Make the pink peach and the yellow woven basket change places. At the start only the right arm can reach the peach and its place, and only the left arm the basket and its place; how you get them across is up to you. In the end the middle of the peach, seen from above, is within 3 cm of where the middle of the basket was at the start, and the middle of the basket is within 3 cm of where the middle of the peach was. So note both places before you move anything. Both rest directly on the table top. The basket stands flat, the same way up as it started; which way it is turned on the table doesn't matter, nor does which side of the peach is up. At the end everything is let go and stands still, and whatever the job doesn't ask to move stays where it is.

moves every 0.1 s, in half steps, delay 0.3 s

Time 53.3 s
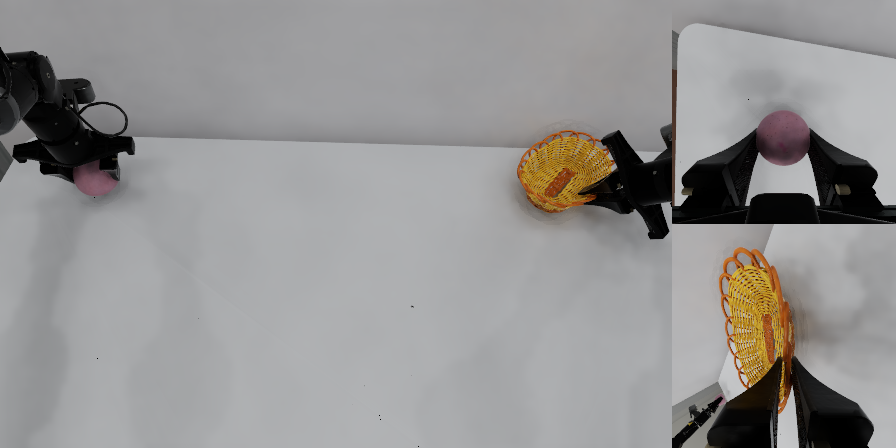C553 R591649371457577547550564442010 L404649383495596526599502511055

R512516505 L490524503
R512518505 L490526505
R512518505 L490528507
R510516505 L492524504
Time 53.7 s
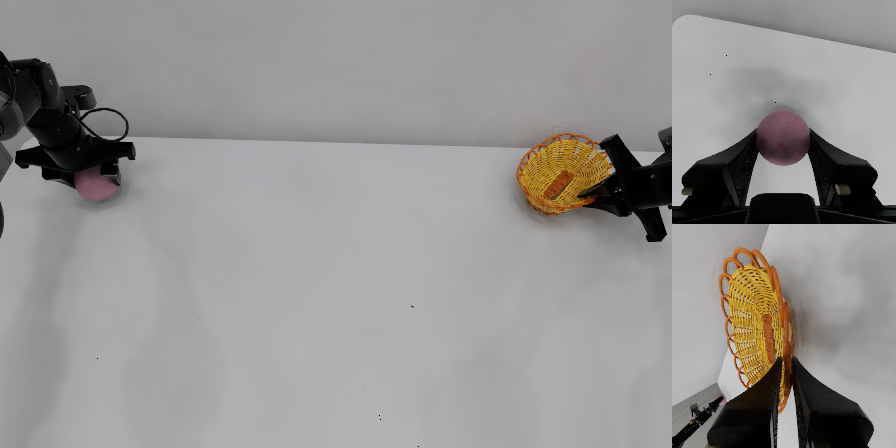C553 R591651371457577547550564442010 L403652383495597525599502512055

R510512505 L494518504
R510508503 L494512504
R510506503 L494512502
R510506503 L494512502
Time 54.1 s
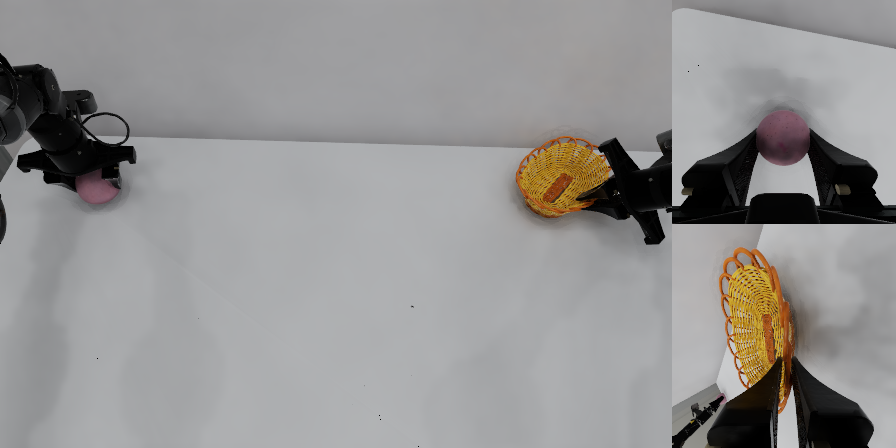C553 R592653371457577547550564442010 L403654383495597525599502512055

R510506503 L494514502
R508508504 L496512502
R504506502 L498508500
R502504500 L500504500
hold
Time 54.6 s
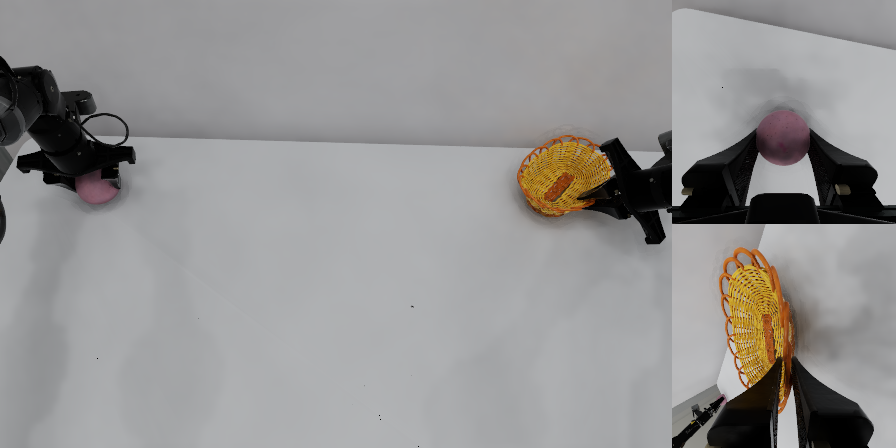C553 R593653371457576549550565442010 L402655384495597525599502513055

hold
hold
R500500500500500500529 L500500500500500500536
R500500500500500500529 L500502500498498500536
R500500500500500500521 L500500500500498500524
